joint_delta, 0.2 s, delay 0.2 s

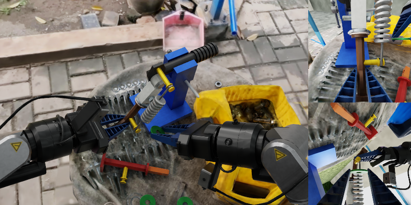R joints -33 -54 22 -107 88 -54 -93, 434 -56 126, 31 79 -53, -64 58 49, 37. L joints -38 51 -44 -95 -71 -22 -35, 482 30 72, 49 -81 -34, -85 -52 2, 16. Camera 94 1 849, 50 -5 -87, 3 -100 7

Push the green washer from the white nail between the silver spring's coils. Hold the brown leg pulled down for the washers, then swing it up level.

R486508502520495495491488 L500498498501500501499484
